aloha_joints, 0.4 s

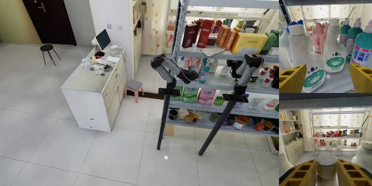R joints 0 93 17 85 -3 0, 389 -306 198, 99 4 15, 4 -100 0, 29. L joints -99 48 16 -9 -82 -40, 137 131 177, 96 -26 -9, -26 -97 -2, 72. Camera -1119 448 1031, 72 10 -69, 14 -99 0
[-1.729, 0.836, 0.275, -0.160, -1.438, -0.696, 0.77, -0.007, 1.631, 0.297, 1.482, -0.054, 0.006, 0.31]

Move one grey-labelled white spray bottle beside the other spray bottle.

[-1.729, 0.836, 0.275, -0.160, -1.438, -0.696, 0.77, -0.021, 1.571, 0.180, 1.423, -0.078, 0.004, 0.29]
